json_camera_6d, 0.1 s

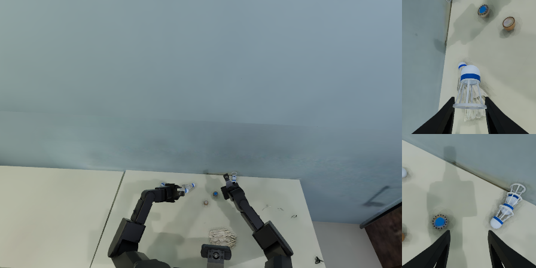R 154 325 1264, -21 2 98, 91 -35 21, 45. L -124 338 1232, 58 11 81, 3 99 -15, 35. Camera 1257, 1 -68 -73
{"right": {"position": [0.154, 0.325, 1.264], "rotation": [-0.346, -0.937, -0.057, 0.913, -0.350, 0.208], "gripper": 0.045}, "left": {"position": [-0.124, 0.338, 1.232], "rotation": [0.816, -0.113, -0.567, 0.030, 0.988, -0.153], "gripper": 0.035}}

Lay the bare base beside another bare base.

{"right": {"position": [0.178, 0.313, 1.287], "rotation": [-0.104, -0.994, 0.027, 0.994, -0.103, 0.036], "gripper": 0.046}, "left": {"position": [-0.168, 0.334, 1.232], "rotation": [0.817, -0.369, -0.442, 0.280, 0.926, -0.255], "gripper": 0.025}}
